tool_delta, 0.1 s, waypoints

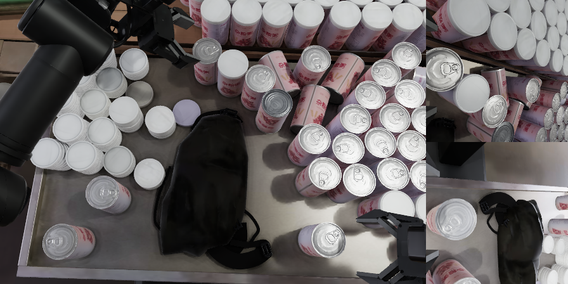R 259 652 8, -64 76 7, 12 1 99, 83. L -42 651 416, 70 70 10, 14 0 -99, 83. Camera 794, 0 96 29, 100 0 0

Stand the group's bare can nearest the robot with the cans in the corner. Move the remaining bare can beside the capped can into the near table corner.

R517507510498509500501 L499500500500500500501
